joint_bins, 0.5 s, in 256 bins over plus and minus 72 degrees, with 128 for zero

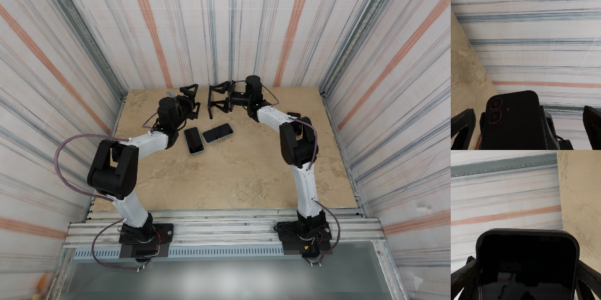R joints 21 134 103 22 -54 90, 526 44 203, 25 96 -10, -15 -6 -99, 75. L joints -18 103 60 39 11 -90, 504 113 228, 88 -47 -8, 8 -3 100, 93. Camera -114 -2 849, 50 0 -87, -1 -100 0

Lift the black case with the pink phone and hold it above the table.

128 128 129 129 128 128 150 126 128 128 128 128 128 255
